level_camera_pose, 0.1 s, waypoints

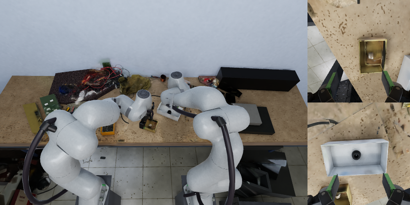R 152 1132 705, 3 100 2, 90 -2 -43, 87. L -42 1128 558, 0 100 0, 35 0 94, 88. Camera 1262, 1 84 54, 100 -1 0
R538783426503600502590498457087 L489782390500600500535500594088

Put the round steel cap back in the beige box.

R538779420500600500591500458088 L490783390500600500534500594088
